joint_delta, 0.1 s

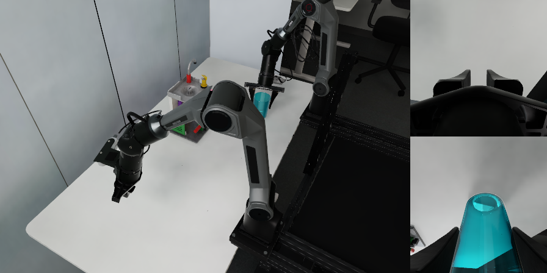R joints -10 105 -39 34 47 34, 218 -253 62, -13 46 -88, -96 -29 -1, 66. L joints 18 105 -61 -1 37 1, 364 408 130, 25 7 -97, -28 96 0, 23. Camera -106 758 851, 37 -63 -69, -86 -51 0

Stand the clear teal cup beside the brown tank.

R501496499497503505459 L499494507501499498499
